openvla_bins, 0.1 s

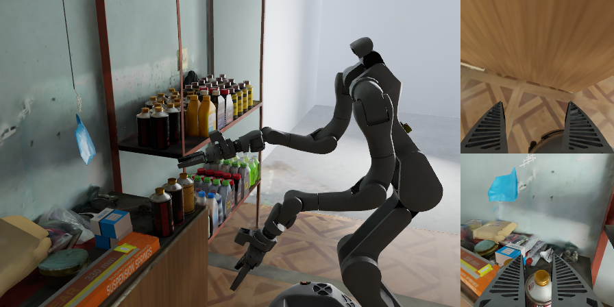R -211 40 1845, -96 29 0, -11 -34 94, 55. L 20 484 1674, -50 78 37, 14 -35 93, 119. Base. Camera 706, 0 -94 -34

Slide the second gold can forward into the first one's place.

136 113 139 129 132 128 120 128 128 128 128 128 128 252 128 128 128
